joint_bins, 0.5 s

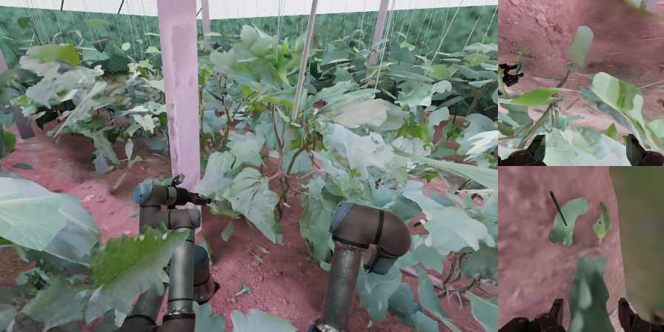R joints 100 -56 123 -195 -63 39, 563 -14 51, 47 54 -70, 15 73 67, 63. L joints 130 -163 137 -111 -133 25, 149 435 420, 86 -17 -48, 13 98 -11, 88. Camera -542 -281 1079, 74 50 -45, 56 -83 0

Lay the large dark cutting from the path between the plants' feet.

129 132 125 128 126 128 182 128 128 128 128 128 128 255
